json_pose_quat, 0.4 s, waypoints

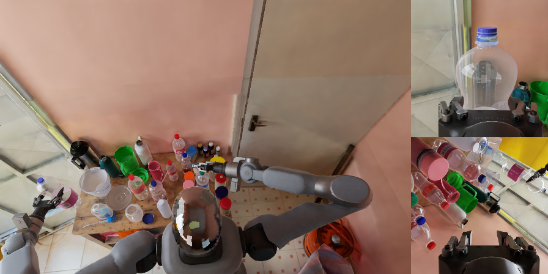R 367 18 410, 40 84 -37, -43 53 73, 44. L 345 691 322, 93 -2 -37, -2 -100 0, 75. Camera -157 -23 1407, 56 -3 -83, -9 -100 -2
{"right": {"position": [0.367, 0.018, 0.410], "rotation": [0.294, -0.090, 0.824, 0.476], "gripper": 0.044}, "left": {"position": [0.345, 0.691, 0.322], "rotation": [0.005, 0.828, -0.010, 0.561], "gripper": 0.075}}

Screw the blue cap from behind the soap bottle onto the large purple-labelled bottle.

{"right": {"position": [0.376, -0.023, 0.421], "rotation": [0.323, -0.175, 0.816, 0.447], "gripper": 0.045}, "left": {"position": [0.346, 0.690, 0.259], "rotation": [0.006, 0.827, -0.010, 0.562], "gripper": 0.052}}
